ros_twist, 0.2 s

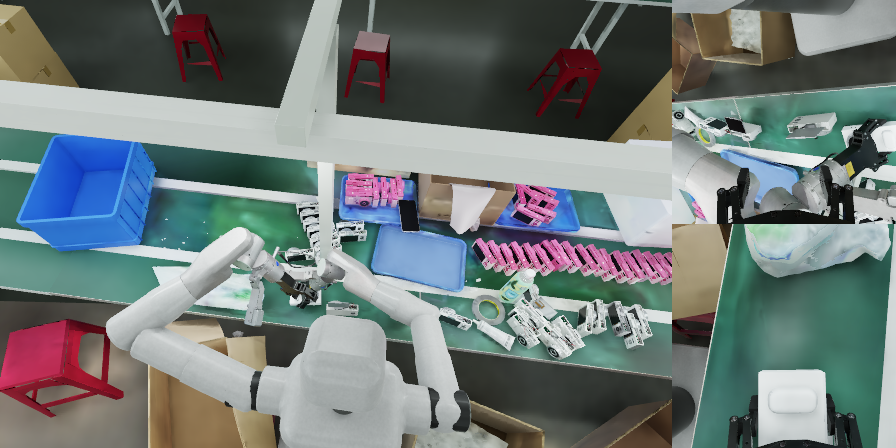R 387 181 42, -6 47 -88, 99 13 0, 60. L 279 136 322, -8 -52 -85, 24 82 -53, 68. Camera -126 20 1350, 55 4 -84, 9 -100 2

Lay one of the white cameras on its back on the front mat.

right_twist: {linear: {x: 0.004, y: -0.001, z: -0.017}, angular: {x: 0.00, y: 0.00, z: 0.00}}
right_gripper: {position: 0.019}
left_twist: {linear: {x: 0.000, y: 0.000, z: 0.000}, angular: {x: 0.00, y: 0.00, z: 0.00}}
left_gripper: {position: 0.070}
